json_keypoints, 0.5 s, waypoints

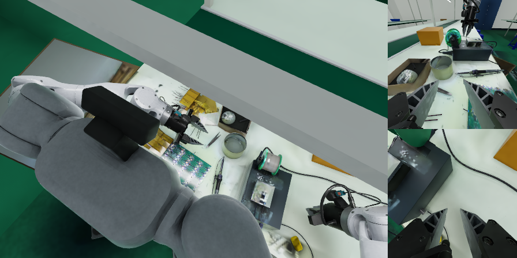R 251 -457 85, 15 24 -96, 71 -71 -7, 25. L 270 -26 94, 18 -86 -48, -98 -21 0, 49. Camera 3 -156 820, 35 22 -91, 53 -85 0
{"right": {"points": [232.8, -486.1, 200.3, 234.9, -440.9, 86.9, 266.8, -472.8, 83.8]}, "left": {"points": [248.1, 76.8, 152.1, 236.1, -33.1, 94.0, 303.9, -18.7, 94.2]}}

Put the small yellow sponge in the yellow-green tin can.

{"right": {"points": [132.9, -508.6, 161.1, 118.0, -476.3, 42.9, 168.1, -505.1, 42.8]}, "left": {"points": [248.5, 75.8, 153.0, 236.0, -34.3, 95.1, 304.6, -19.9, 95.4]}}
